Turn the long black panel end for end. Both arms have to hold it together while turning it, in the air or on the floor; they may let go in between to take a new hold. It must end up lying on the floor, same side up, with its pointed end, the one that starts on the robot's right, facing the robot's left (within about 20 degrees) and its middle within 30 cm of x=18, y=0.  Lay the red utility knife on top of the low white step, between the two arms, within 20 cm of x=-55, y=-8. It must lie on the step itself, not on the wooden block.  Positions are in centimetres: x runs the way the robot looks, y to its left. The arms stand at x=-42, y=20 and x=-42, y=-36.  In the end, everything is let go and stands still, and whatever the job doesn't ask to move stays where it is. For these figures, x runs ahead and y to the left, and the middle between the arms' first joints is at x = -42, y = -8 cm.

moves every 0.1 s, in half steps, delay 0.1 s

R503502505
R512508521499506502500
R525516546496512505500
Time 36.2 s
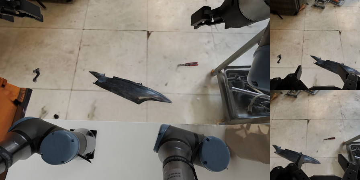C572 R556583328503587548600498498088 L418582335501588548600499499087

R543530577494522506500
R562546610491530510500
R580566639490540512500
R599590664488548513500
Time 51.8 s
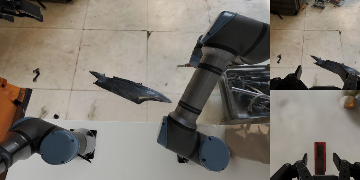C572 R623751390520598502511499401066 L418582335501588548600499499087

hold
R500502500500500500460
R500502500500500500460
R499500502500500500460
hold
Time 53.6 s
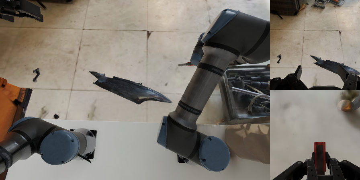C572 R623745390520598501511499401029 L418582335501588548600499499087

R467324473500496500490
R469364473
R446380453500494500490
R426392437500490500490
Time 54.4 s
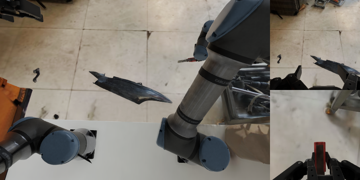C572 R610713379520598503516499401029 L418582335501588548600499499087

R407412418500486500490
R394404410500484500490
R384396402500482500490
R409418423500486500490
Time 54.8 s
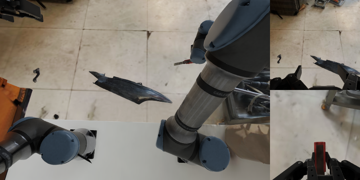C572 R598702370520598504522500402029 L418582335501588548600499499087

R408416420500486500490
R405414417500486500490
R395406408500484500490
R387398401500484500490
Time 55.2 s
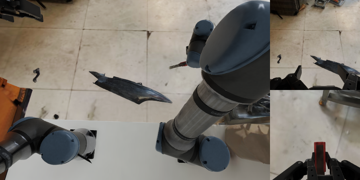C572 R586691360520598505528500404029 L418582335501588548600499499087

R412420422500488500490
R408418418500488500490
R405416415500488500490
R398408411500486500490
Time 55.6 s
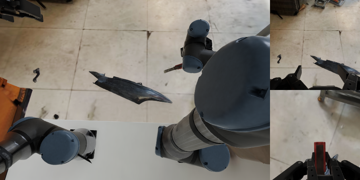C572 R574680350519598507534500406029 L418582335501588548600499499087

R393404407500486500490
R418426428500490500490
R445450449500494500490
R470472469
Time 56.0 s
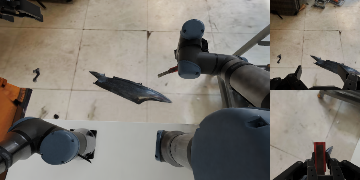C572 R562670340519598508539500408029 L418582335501588548600499499087

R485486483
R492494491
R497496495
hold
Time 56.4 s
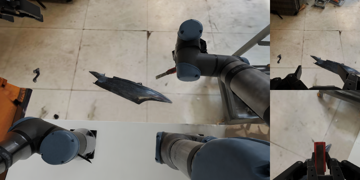C572 R559667337519598508540500408029 L418582335501588548600499499087

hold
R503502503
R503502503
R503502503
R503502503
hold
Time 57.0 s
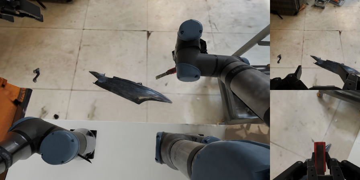C572 R559667336519598508539500408029 L418582335501588548600499499087

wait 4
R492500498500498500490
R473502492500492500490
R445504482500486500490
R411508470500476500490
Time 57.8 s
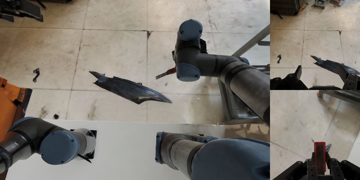C572 R559667337519598508540500408029 L418582335501588548600499499087

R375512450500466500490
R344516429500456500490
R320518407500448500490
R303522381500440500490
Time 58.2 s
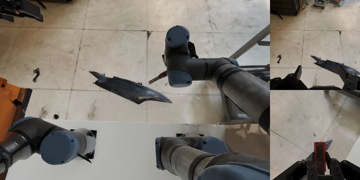C572 R545668332518598510552500415029 L418582335501588548600499499087

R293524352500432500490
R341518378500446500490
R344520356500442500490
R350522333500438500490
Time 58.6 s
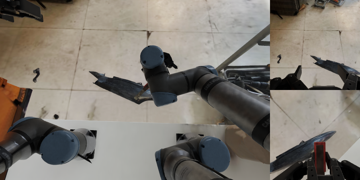C572 R522671317514598515572500430029 L418582335501588548600499499087

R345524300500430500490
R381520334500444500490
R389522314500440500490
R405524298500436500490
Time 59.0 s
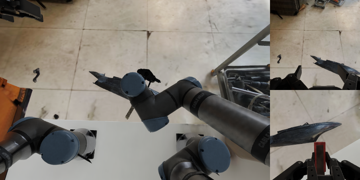C572 R504673297510598518587500451029 L418582335501588548600499499087

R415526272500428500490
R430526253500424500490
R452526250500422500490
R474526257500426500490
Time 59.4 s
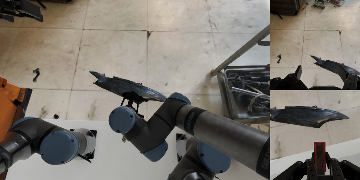C572 R493676271505598520598500478029 L418582335501588548600499499087

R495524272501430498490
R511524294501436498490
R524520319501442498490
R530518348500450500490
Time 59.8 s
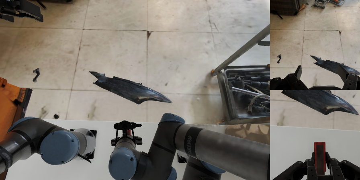C572 R490679243499598520600500508029 L418582335501588548600499499087

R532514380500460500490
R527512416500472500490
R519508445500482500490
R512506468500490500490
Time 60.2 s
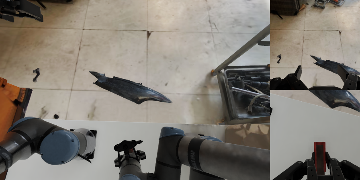C572 R494681228495598520597499526029 L418582335501588548600499499087

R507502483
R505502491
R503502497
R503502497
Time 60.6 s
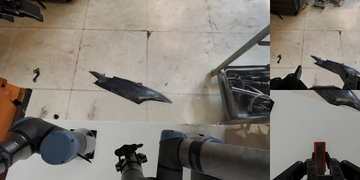C572 R494681225495598520596500529029 L418582335501588548600499499087

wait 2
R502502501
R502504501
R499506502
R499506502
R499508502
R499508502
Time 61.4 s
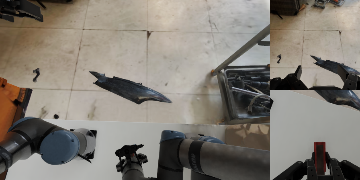C572 R495682225494598520596500529029 L418582335501588548600499499087

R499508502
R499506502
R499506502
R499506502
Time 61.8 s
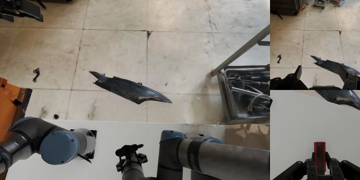C572 R495683225494598520596500529029 L418582335501588548600499499087

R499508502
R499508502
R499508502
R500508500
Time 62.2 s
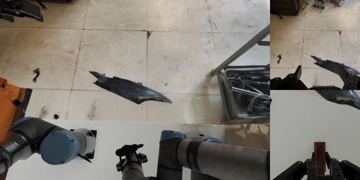C572 R495684225494598520596500529029 L418582335501588548600499499087

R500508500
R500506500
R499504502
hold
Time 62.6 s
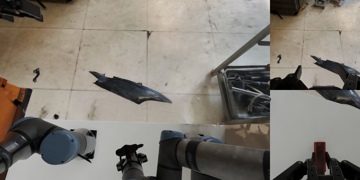C572 R495684225494598520596500529029 L418582335501588548600499499087

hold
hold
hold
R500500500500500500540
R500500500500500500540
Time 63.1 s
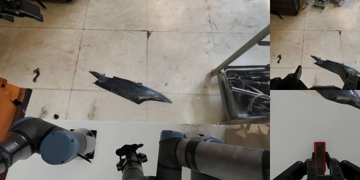C572 R495685225495598520596499529029 L418582335501588548600499499087

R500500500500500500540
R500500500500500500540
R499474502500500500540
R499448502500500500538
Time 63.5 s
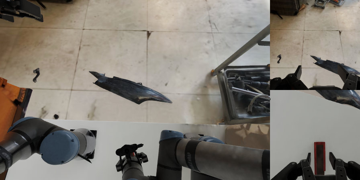C572 R495685225495598520596499529057 L418582335501588548600499499087

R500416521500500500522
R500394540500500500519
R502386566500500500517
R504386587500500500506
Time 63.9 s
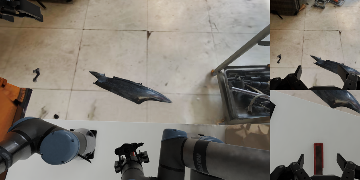C572 R495677227495598520596499529085 L418582335501588548600499499087

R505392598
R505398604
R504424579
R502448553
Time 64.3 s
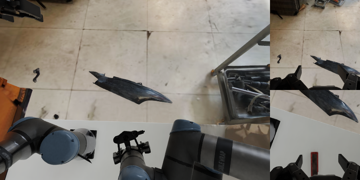C572 R495664239495598520596499529088 L418582335501588548600499499087

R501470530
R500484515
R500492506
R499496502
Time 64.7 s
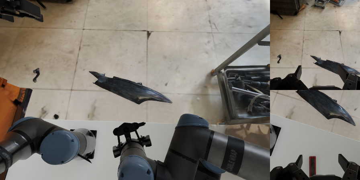C572 R496659244495598520596499529088 L418582335501588548600499499087

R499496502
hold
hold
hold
